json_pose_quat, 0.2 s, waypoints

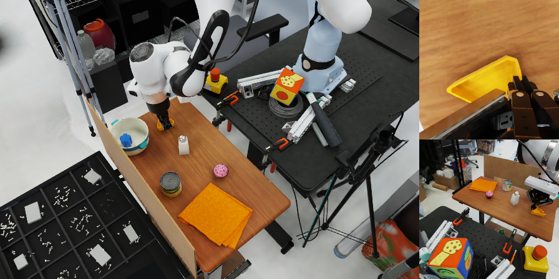R 572 -144 23, -10 2 -99, 22 98 -1, 1. Camera 871 544 939, -34 -48 -81, -81 58 0
{"arm": {"position": [0.572, -0.144, 0.023], "rotation": [0.051, -0.112, -0.992, -0.002], "gripper": 0.001}}

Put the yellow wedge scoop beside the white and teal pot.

{"arm": {"position": [0.571, -0.143, 0.023], "rotation": [0.051, -0.115, -0.992, -0.003], "gripper": 0.021}}
